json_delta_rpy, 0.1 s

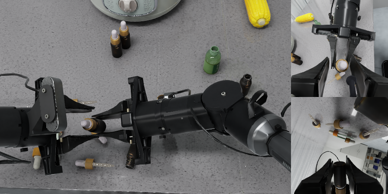R 308 82 91, 6 89 -44, -93 -11 -35, 22. L 292 99 133, 36 -73 -58, -92 -18 -35, 37. Camera 11 -15 690, 51 4 -86, 3 -100 -2

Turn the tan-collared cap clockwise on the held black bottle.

{"right": {"grip": 0.11}, "left": {"position": {"x": 0.7, "y": 0.2, "z": -0.3}}}
